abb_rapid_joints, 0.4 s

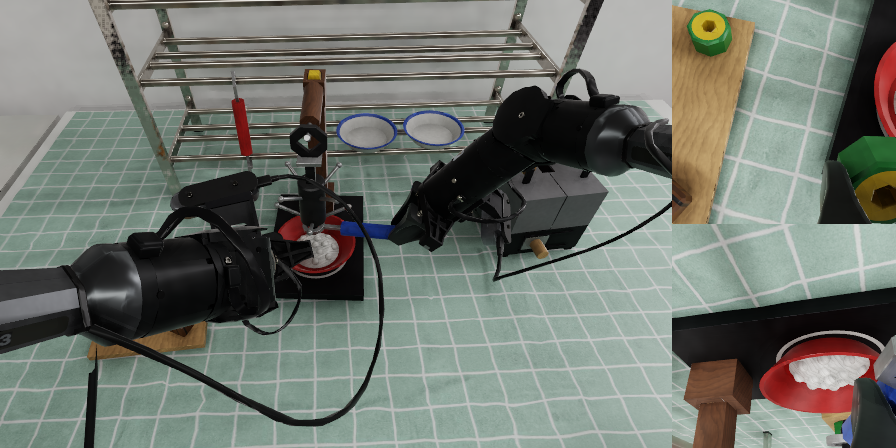R joints 19 111 -82 35 51 106, 386 -68 107, 15 52 -84, -96 27 0, 20. L joints -46 92 -54 55 42 -100, 335 126 115, 65 12 -75, 24 -97 4, 32. Camera 0 29 528, 69 -2 -72, -3 -100 -1
T_ROB_R: MoveAbsJ [19.3,111.4,-81.5,34.6,50.7,105.8], vmax, fine, tool0;
T_ROB_R: g_MoveTo 19.9;
T_ROB_L: MoveAbsJ [-46.4,92.2,-53.7,54.9,41.6,-100.2], vmax, fine, tool0;
T_ROB_L: g_MoveTo 31.8;

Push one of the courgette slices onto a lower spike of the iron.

T_ROB_R: g_MoveTo 0.0;
T_ROB_L: MoveAbsJ [-54.0,92.3,-53.3,68.5,42.7,-102.5], vmax, fine, tool0;
T_ROB_L: g_MoveTo 25.7;
